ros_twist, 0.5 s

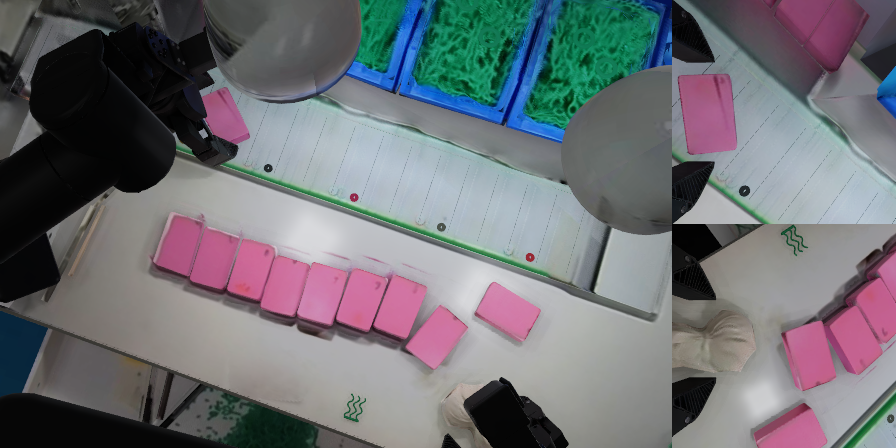R 214 -246 5, 24 31 -92, 80 -61 1, 72. L 458 174 12, 20 -23 -95, -77 -64 0, 89. Camera 173 -80 998, 20 7 -98, 33 -94 0

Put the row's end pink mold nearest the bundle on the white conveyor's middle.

right_twist: {linear: {x: 0.081, y: 0.000, z: 0.101}, angular: {x: 0.16, y: -0.10, z: 0.27}}
right_gripper: {position: 0.072}
left_twist: {linear: {x: -0.058, y: 0.067, z: 0.095}, angular: {x: -0.24, y: -0.20, z: -0.01}}
left_gripper: {position: 0.090}
